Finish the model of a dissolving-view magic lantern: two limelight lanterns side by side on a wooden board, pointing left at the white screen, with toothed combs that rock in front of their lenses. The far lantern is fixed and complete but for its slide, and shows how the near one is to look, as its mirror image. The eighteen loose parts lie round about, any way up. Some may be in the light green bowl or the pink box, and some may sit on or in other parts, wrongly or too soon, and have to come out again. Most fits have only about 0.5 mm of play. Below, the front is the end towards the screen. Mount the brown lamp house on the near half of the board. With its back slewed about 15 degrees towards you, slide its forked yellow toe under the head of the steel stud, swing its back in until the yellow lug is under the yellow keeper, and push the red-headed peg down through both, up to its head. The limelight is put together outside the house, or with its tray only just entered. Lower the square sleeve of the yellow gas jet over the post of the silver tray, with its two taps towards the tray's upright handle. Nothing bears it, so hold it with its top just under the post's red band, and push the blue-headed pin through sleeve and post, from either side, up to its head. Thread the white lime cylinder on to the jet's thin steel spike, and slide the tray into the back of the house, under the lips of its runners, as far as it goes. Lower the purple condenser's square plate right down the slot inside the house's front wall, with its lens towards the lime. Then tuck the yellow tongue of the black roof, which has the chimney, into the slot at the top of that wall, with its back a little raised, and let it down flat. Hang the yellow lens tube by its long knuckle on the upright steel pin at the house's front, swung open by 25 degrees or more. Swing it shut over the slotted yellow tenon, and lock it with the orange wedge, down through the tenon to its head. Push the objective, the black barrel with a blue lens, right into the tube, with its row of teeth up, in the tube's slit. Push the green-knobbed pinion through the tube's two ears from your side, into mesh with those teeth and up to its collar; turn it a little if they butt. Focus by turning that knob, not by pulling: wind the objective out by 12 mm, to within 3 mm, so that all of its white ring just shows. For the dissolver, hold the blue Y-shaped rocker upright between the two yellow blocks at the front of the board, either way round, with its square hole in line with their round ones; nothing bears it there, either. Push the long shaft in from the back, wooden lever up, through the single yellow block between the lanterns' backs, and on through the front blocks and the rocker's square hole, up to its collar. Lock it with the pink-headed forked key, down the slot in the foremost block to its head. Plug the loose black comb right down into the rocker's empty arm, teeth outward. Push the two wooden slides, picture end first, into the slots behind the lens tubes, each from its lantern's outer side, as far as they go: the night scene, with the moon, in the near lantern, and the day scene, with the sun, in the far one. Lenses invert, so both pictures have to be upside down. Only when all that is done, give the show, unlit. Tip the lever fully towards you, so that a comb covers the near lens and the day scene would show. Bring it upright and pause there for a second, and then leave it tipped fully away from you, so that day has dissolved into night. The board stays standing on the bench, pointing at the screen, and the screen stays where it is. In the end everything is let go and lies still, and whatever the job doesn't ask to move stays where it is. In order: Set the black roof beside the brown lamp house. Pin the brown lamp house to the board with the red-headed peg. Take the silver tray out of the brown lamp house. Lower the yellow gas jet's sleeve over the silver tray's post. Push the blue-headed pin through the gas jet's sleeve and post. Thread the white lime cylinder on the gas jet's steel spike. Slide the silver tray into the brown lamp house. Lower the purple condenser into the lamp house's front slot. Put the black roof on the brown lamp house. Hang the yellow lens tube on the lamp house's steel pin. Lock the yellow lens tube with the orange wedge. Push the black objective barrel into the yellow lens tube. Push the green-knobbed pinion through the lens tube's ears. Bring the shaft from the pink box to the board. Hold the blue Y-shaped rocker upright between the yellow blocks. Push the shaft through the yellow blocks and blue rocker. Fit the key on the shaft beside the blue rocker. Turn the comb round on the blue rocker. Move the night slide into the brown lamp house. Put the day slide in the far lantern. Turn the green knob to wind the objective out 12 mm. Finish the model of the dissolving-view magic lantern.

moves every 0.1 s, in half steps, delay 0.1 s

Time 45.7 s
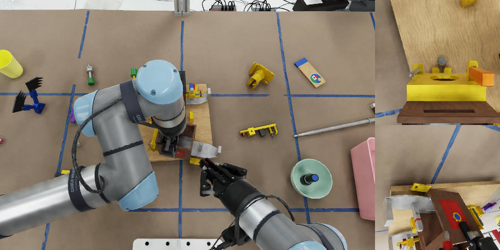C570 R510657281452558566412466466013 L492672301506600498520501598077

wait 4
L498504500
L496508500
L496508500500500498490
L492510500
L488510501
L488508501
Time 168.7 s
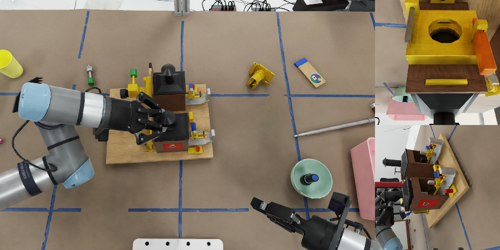C570 R540659256423543547536590478027 L490652306585552505494500600027

L502508500499500514490
L504510500499500514490
L504508500499502510490
L504506500500502508490
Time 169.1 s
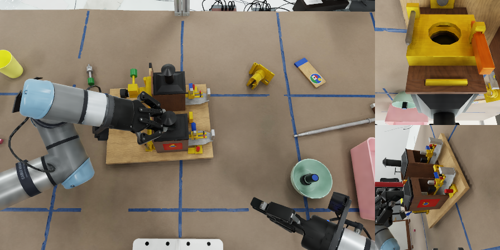C570 R540659256423543547536590478027 L490653306582557505494500600027

L502504500
hold
hold
hold
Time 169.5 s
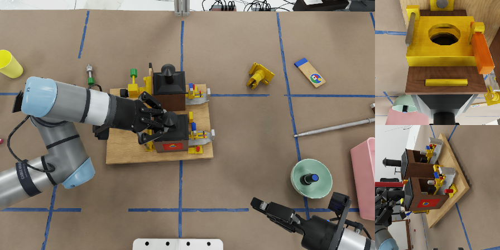C570 R540659256423543547536590478027 L491653306581559504495500600027

hold
hold
L500500500500498500514
L500500500498498500514
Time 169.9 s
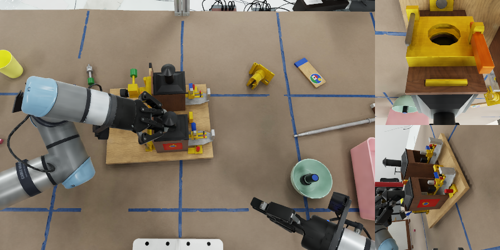C570 R540659256423543547536590478027 L491653306581559504495499600027

L500500498498498498514
L500500498498500498514
L500500498500500500509
hold
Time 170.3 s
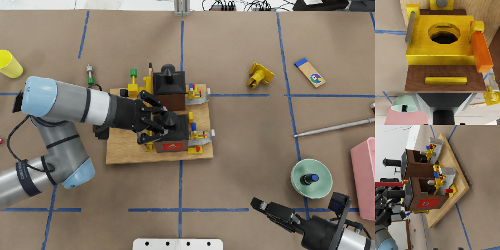C570 R540659256423543547536590478027 L491653306581559505494500600040

L498504498
hold
hold
hold
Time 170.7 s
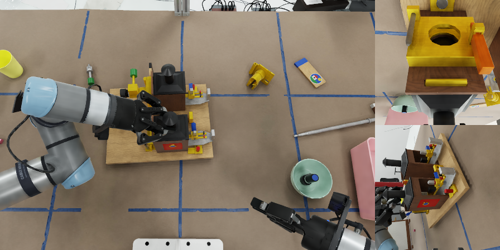C570 R540659256423543547536590478027 L490654306581559505494500600040

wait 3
R511506541490498495500 L486488499
R519510585479498487500 L470476498
R528516627469496480500 L454466499
R535518652463496476500 L442456499
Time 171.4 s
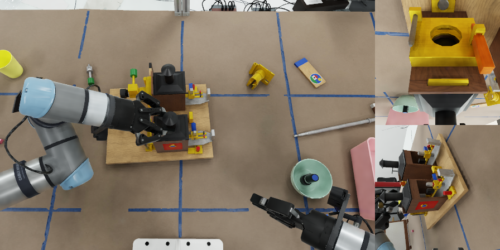C570 R540659260423546545538589475027 L489653306581559505495500600040

R542520664458498472500 L436454500
R542520668456498473500 L434452500
R545520674456498471514 L448462499
R547522680454498471514 L464474500
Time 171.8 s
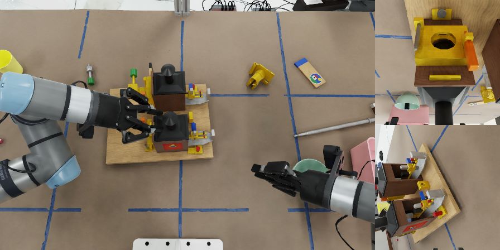C570 R544662279428560535548579462027 L482647305581559505495500600040

R547520681454498471522 L478484501
R545518682454498471522 L488492501
R545516686454498469512 L494496502
R545516690452498469508 L496498502
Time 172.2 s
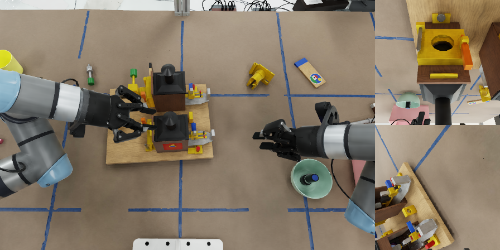C570 R549665298436573523557566451041 L479645305581559505495500600040

R545514684454498469500
R543512678456500471500
R541512674456500471500
R541512674456500471500
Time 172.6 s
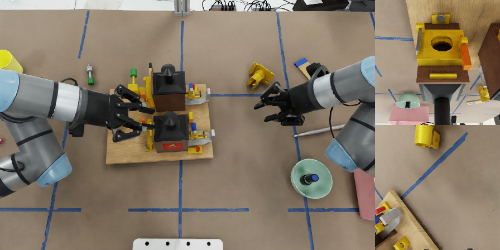C570 R554668320446584508565547441049 L478645305581559505494500600040

R541512674456500471500
R541512676456500471500
R539512676456500471500
R539512676456500471500
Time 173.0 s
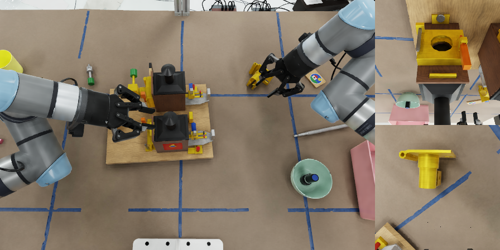C570 R560671343460591489571524434049 L478645305581559505494500600040

R533508650462500474500
R528504625469500480500
R519500583479500487500
R511498551486500493500
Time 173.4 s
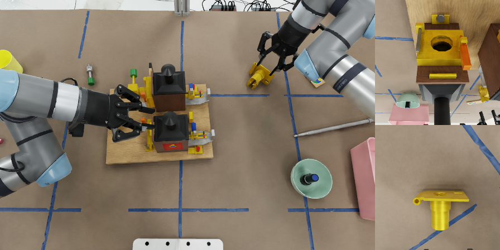C570 R564673362470592475573505431049 L478645305581559505494500600040

R506498528492500496500
R503498514
R500498508
R500498504
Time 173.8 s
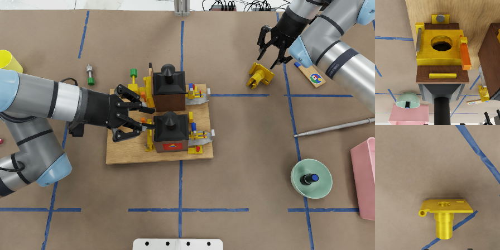C570 R565673366472591470573500431049 L478645305581559505494500600040

hold
hold
hold
hold
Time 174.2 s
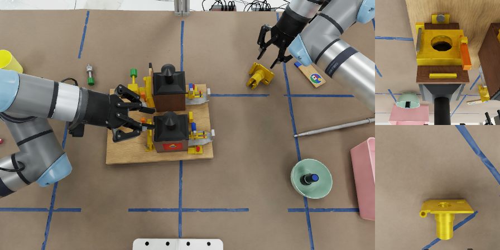C570 R565673367472591470573500431049 L479645305581559505495500600040

hold
R498528498
R498558496
R496584492
R493602488
R491590489
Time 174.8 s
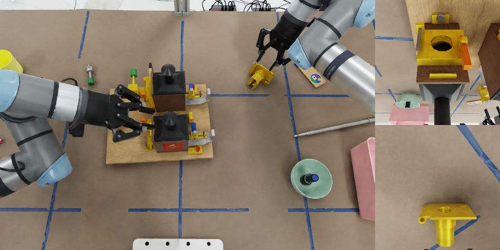C570 R565678367472591470573500431049 L479645305581559505495500600040

R489578487
R487564485
R485556485
R487544487
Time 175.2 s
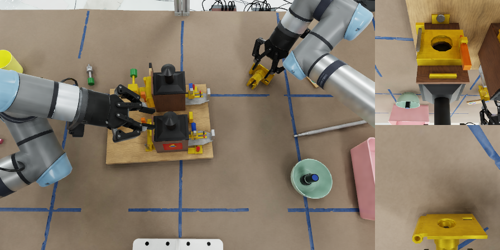C570 R564687366472591470573500431049 L479645305581559505494500600040

R489532489
R493524490
R494518492
R496512494
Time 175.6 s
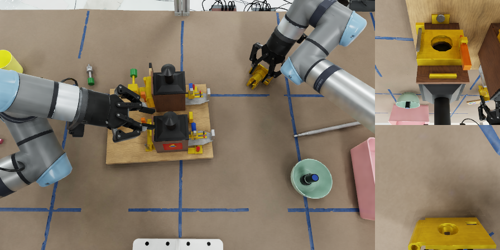C570 R563692365472591470573500431049 L479645305581559505494500600040

R496510496
R496506496500500498460
R498506496500500498460
R498504496500500498460
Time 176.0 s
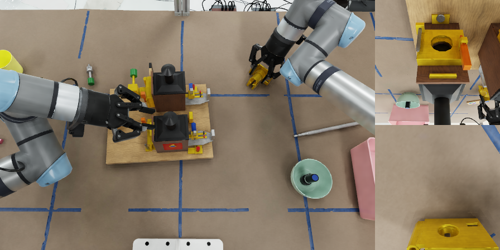C570 R563692364472591470573500431049 L479645305581559505494500600040

R498504496
R496502498500500500462
R498502498500500500464
R498502498500500500464
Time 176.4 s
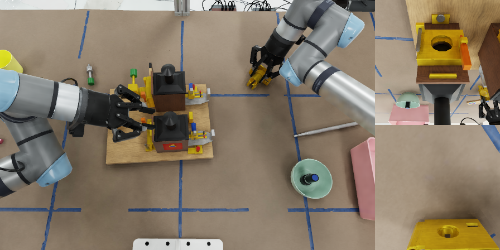C570 R563693364473592470572499431036 L479645305581559505495500600040

R498502498500500500464
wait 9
R502502498500498500514
R502502498500498500513
R502502498500498500513
